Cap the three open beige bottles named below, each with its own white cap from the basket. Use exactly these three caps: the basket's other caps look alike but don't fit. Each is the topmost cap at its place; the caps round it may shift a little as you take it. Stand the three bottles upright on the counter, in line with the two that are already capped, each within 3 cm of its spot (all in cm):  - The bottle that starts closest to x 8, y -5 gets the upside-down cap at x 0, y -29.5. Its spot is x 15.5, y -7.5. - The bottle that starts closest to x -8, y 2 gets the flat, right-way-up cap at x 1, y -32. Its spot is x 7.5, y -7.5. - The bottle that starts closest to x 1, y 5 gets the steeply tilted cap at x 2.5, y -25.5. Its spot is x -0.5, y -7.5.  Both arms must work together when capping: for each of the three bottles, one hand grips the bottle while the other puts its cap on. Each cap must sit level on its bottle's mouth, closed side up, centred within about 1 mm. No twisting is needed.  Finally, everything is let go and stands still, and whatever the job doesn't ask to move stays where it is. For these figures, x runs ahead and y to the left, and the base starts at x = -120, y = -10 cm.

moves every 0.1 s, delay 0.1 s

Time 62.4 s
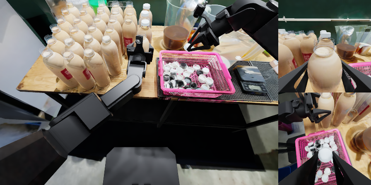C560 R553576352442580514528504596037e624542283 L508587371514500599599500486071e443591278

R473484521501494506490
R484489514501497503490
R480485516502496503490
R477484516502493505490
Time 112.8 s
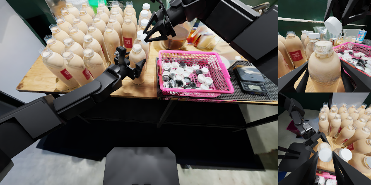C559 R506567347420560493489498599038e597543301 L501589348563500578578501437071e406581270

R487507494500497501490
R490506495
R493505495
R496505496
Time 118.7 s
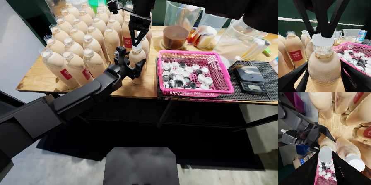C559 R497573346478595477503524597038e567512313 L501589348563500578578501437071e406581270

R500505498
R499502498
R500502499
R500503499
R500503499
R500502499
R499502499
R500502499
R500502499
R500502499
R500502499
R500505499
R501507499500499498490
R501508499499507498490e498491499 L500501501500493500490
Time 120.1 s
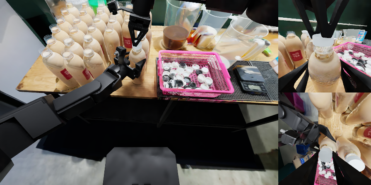C559 R497573346479595477503524597038e565509313 L501589348563500578578501437071e407581270

R500508499499515499490e503487498 L500501501500486500490
R505509499499521498490 L502498499500481499490
R508509495498523499490 L505498497500480498490
R511510494498524499490 L508498495500480498490
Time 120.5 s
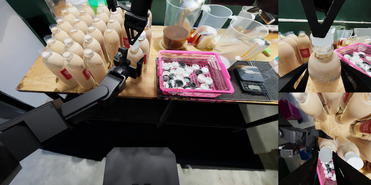C559 R494573348475595484527523594038e566504312 L498589350543500590590503457071e413586269

R511509494498524498490 L509499495500479498490
R512508495498523499490 L509499496500480498490
R513507496498522499490 L511499497500482498490
R514507495498519499490e520509498 L512499497500486498490e540515499
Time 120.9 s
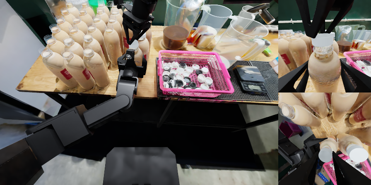C559 R494573348470595494558524578038e570502311 L496589350511500599599503489071e427594269

R513506496498515499490e519513499 L511499497501489498490e535512498
R508506495498508501490 L509500497500494497490
R508505496498502501490 L509500498
R508505496 L508500498
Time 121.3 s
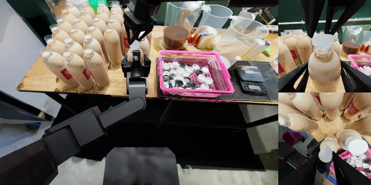C559 R495573348470595498571524567038e573503311 L497589349496499600600502504071e437597269

R508505496 L509499498
R508505497 L508499498
R507505496 L508500498
R506505497 L506500498
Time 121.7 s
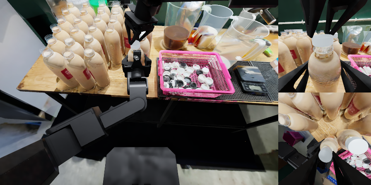C560 R499571350469595498571524566038e578501312 L501587351496499600600502504071e441595271

R503505497 L504500498
R502505498 L502499499
R501504498
R501505498
R501505498
R501505498
R501505498
R501505498
R501505498
R501504498
R501504498
R500502499499500500521
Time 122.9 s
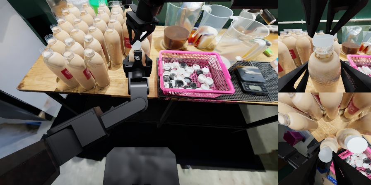C560 R500571349468595498571525566038e579502312 L502587351497500600600501503071e442595271

R499500500500500500521
R499499501500500500516
R498492505 L496500501
R498489507503501501500 L495500501
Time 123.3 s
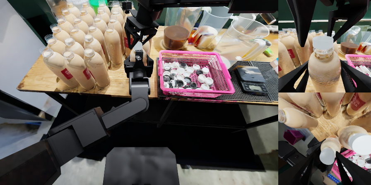C560 R501574348470595495571526566057e579503312 L504587350498501600600500502071e443595271

R498489508503501501500 L495500501
R498489507 L496501501
R498489507 L497501501
R498491506 L498501501
R498492505 L498501501
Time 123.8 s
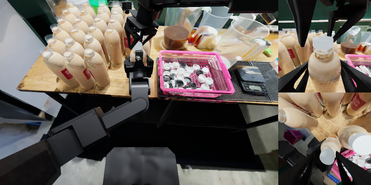C560 R501574348470595495571526566057e579503312 L504587350498500600600500502071e443595271

R499493505 L498501500
R500496504 L498501500
R500499503
R500500502
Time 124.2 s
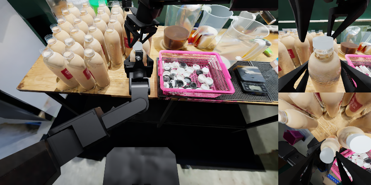C560 R501573348470595496571525566057e579502312 L504587350498500600600500502071e442595271

hold
hold
hold
L500501500500500501521
L500501501500500501521
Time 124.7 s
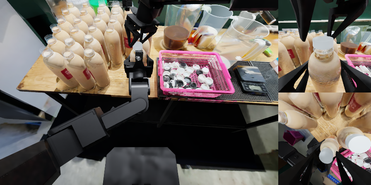C560 R501573349470595496571525566057e579502312 L504587350498500600600500502072e442595271

L499502501500500500518
L499505501
L499505501
L499503501
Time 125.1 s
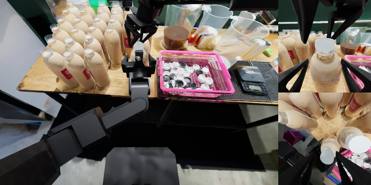C560 R501573349470595496571525566057e579502312 L504586350498499600600500502090e442595271

L499504501
R501491500 L500503493
R503482500 L500502485
R515475498506499502500 L502501475
R525473495512498504500e541492486 L504504466
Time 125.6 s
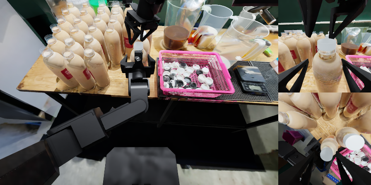C560 R501569350470595499571523567057e581500311 L502585348496498600600501504090e442596270

R541482488517497504500e559498479 L506505463
R543491484519496506500 L504504464
R538496479516494504500 L504503468e501513474
R533497480514495503500 L503503472e502514472
